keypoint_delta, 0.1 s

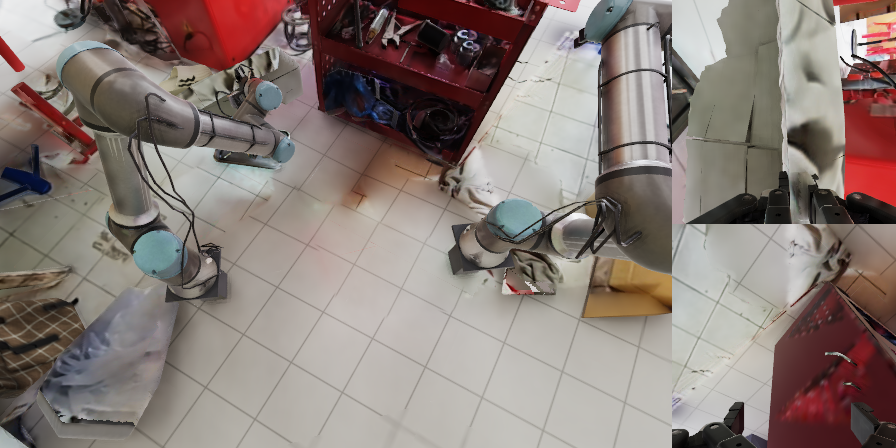R 646 572 754, -5 87 49, -99 0 -12, 88. L -355 853 930, -50 50 71, -29 -87 40, 15. Camera 1194, -1 92 40, 100 1 0

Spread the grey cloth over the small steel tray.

R500500500504500501495500499 L437503528569509527554484536
